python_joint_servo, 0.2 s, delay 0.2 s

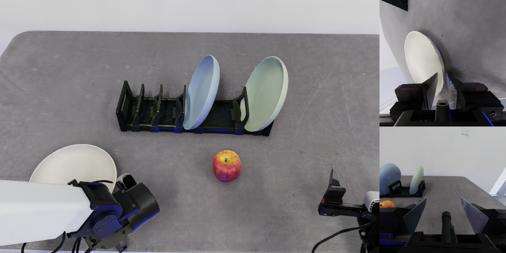R joints 9 1 1 -9 14 0, 239 -311 144, 98 -12 -17, -11 -99 3, 85. L joints -50 90 35 -38 -41 -4, 214 213 20, 47 43 -77, -57 -52 -64, 21. Camera -21 0 622, 61 1 -79, 2 -100 0
right.servo_j([0.153, 0.009, 0.026, -0.156, 0.251, 0.004])
right.gripper.move(0.085)
left.servo_j([-0.876, 1.570, 0.618, -0.662, -0.723, -0.075])
left.gripper.move(0.021)

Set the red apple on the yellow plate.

left.servo_j([-0.978, 1.528, 0.751, -0.904, -0.692, -0.210])
left.gripper.move(0.026)
